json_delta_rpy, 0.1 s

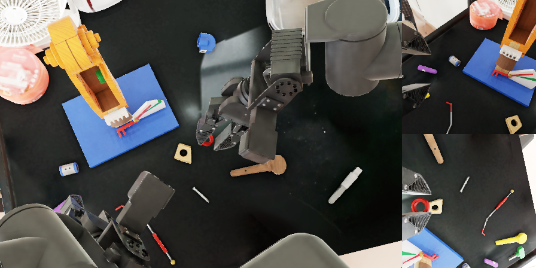R 309 -74 113, -8 50 -86, 66 67 33, 27. L 283 162 174, 47 14 -87, -76 -43 -48, 46. Camera 190 1 928, 16 -8 -98, -46 -89 0

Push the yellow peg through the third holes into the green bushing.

{"right": {"position": {"x": 1.1, "y": 0.7, "z": 2.1}, "rotation": {"roll": 1.6, "pitch": 0.4, "yaw": -0.4}, "grip": 0.00}, "left": {"position": {"x": -4.8, "y": 5.6, "z": -4.8}, "rotation": {"roll": -0.5, "pitch": 1.2, "yaw": 1.4}, "grip": 0.44}}
